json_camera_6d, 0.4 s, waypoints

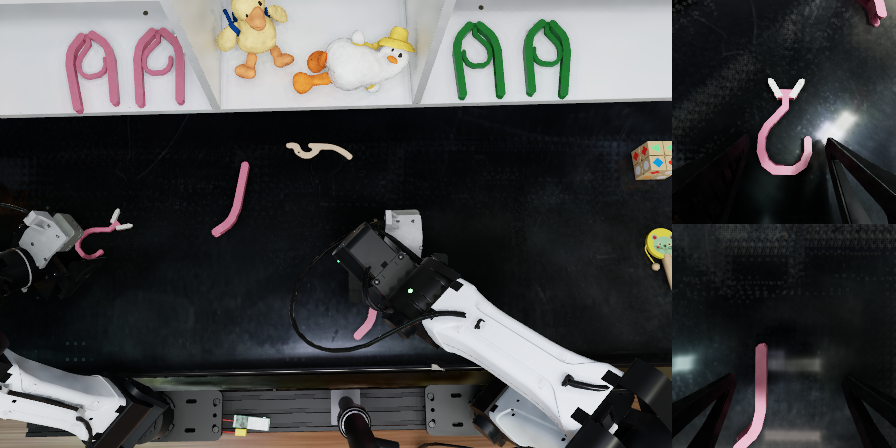R 89 70 849, 3 -10 99, 100 -2 -3, 92. L -393 34 890, 54 -27 80, 65 73 -20, 68. Camera 891, 1 -24 -97
{"right": {"position": [0.089, 0.070, 0.849], "rotation": [-0.022, -0.995, -0.098, 0.999, -0.019, -0.029], "gripper": 0.092}, "left": {"position": [-0.393, 0.034, 0.890], "rotation": [0.531, -0.630, -0.567, 0.655, 0.730, -0.197], "gripper": 0.068}}

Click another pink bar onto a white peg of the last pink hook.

{"right": {"position": [0.074, 0.076, 0.847], "rotation": [-0.001, -0.995, -0.097, 1.000, -0.002, 0.011], "gripper": 0.092}, "left": {"position": [-0.393, 0.034, 0.890], "rotation": [0.533, -0.629, -0.566, 0.654, 0.731, -0.196], "gripper": 0.068}}
